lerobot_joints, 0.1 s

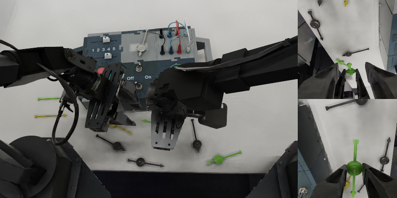R joints 71 10 35 -7 40 173, 120 28 112, 9 8 -99, -99 12 -8, 20. L joints -31 -15 63 -47 40 -73, 135 96 132, -9 -48 -87, 98 -21 1, 39. Camera -105 6 706, 44 9 -90, 3 -100 -8
{"right_j1.pos": 70.5, "right_j2.pos": 10.1, "right_j3.pos": 34.8, "right_j4.pos": -6.6, "right_j5.pos": 39.8, "right_j6.pos": 173.1, "right_grip.pos": 29, "left_j1.pos": -30.6, "left_j2.pos": -14.6, "left_j3.pos": 63.4, "left_j4.pos": -46.7, "left_j5.pos": 40.4, "left_j6.pos": -72.6, "left_grip.pos": 58}

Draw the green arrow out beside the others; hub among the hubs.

{"right_j1.pos": 71.0, "right_j2.pos": 9.5, "right_j3.pos": 35.2, "right_j4.pos": -6.4, "right_j5.pos": 40.0, "right_j6.pos": 173.1, "right_grip.pos": 24, "left_j1.pos": -30.6, "left_j2.pos": -14.0, "left_j3.pos": 63.5, "left_j4.pos": -46.7, "left_j5.pos": 40.5, "left_j6.pos": -72.5, "left_grip.pos": 59}
